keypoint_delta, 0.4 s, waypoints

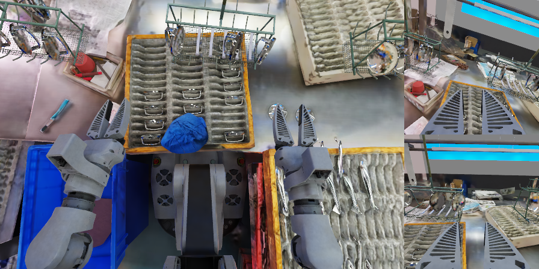R 245 538 173, 4 27 96, 100 -3 -4, 56. L -214 528 180, 9 36 93, 96 -28 2, 41. Camera 951, 2 98 19, 100 -2 0

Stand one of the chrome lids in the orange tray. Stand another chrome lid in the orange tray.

R430561603523426515530422496 L582488631548516466567493501
